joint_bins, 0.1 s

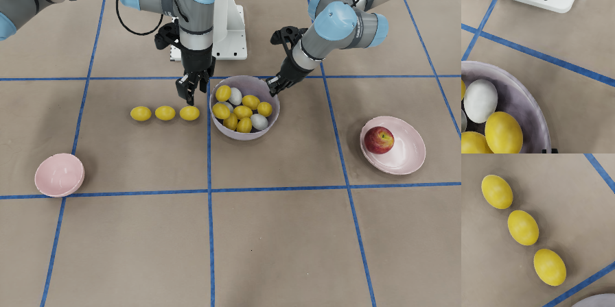R joints 20 -47 104 -105 93 202, 357 -39 119, 16 -5 -99, -79 59 -16, 60. L joints -28 -105 -108 -113 -119 81, 313 193 69, -11 -26 -96, -40 89 -19, 6. Camera 851 -3 802, -42 6 -91, 5 100 5

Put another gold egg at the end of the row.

126 138 117 124 125 135 174 128 128 128 128 128 128 0
